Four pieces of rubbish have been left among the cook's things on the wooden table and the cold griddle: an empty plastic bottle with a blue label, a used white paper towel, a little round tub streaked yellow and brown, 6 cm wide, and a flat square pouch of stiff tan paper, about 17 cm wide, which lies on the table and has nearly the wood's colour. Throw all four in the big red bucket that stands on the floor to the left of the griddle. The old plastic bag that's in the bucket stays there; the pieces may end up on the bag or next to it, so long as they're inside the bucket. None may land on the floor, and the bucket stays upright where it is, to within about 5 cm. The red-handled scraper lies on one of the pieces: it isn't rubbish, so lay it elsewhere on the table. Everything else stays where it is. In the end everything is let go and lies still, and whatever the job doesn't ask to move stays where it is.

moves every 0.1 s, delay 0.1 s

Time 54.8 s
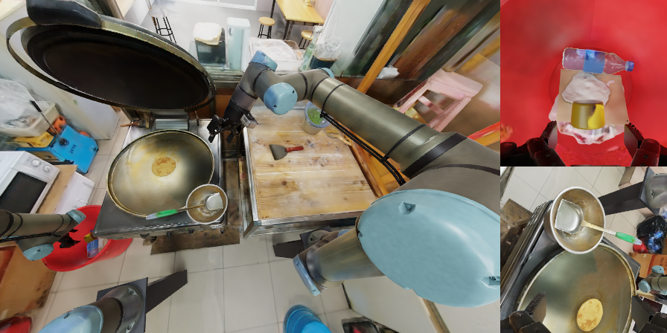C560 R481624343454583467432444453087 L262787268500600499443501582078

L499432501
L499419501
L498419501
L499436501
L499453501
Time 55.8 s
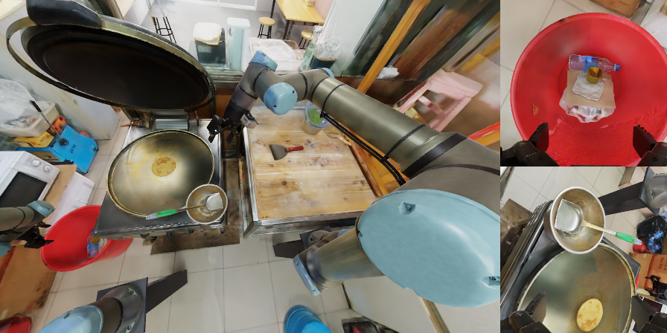C560 R481624343454583467432444453087 L262749268500600499443501582087

hold
hold
hold
hold
hold
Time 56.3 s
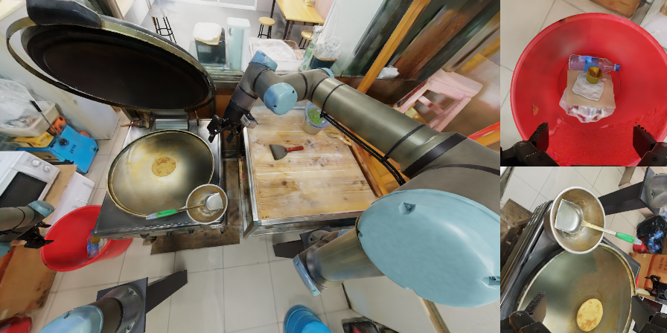C560 R481624343454583467432444453087 L262749268500600499443501582087

hold
hold
hold
hold
hold
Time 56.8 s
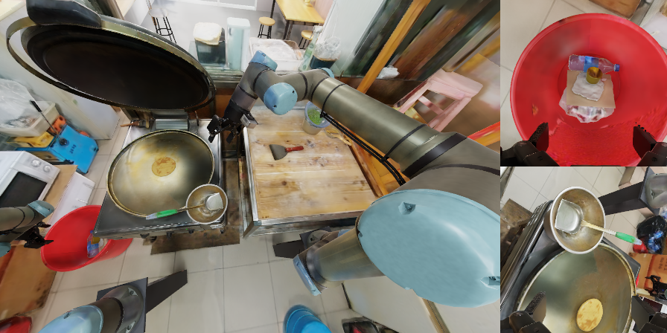C560 R481624343454583467432444453087 L262749268500600499443501582087

done
